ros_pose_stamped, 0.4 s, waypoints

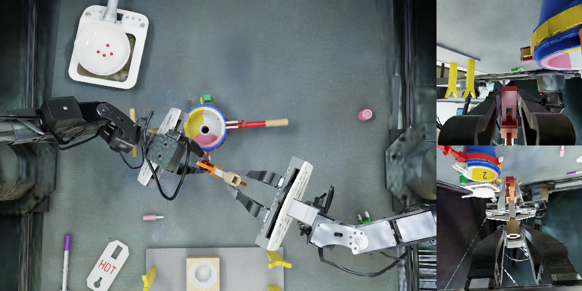R -18 -25 210, 36 78 -51, -91 42 0, 20. L 10 36 113, -36 -79 -50, 91 -42 0, 17. Camera 0 7 849, 7 0 -100, 0 -100 0
right_pose: {position: {x: -0.0180, y: -0.0250, z: 0.2104}, orientation: {x: -0.469, y: 0.730, z: 0.267, w: 0.419}}
right_gripper: {position: 0.0196}
left_pose: {position: {x: 0.0103, y: 0.0357, z: 0.1128}, orientation: {x: 0.731, y: 0.464, z: -0.421, w: 0.270}}
left_gripper: {position: 0.0166}

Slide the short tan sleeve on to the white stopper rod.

right_pose: {position: {x: -0.0161, y: -0.0193, z: 0.1990}, orientation: {x: -0.468, y: 0.730, z: 0.269, w: 0.419}}
right_gripper: {position: 0.0149}
left_pose: {position: {x: 0.0094, y: 0.0359, z: 0.1124}, orientation: {x: 0.731, y: 0.461, z: -0.424, w: 0.270}}
left_gripper: {position: 0.0021}
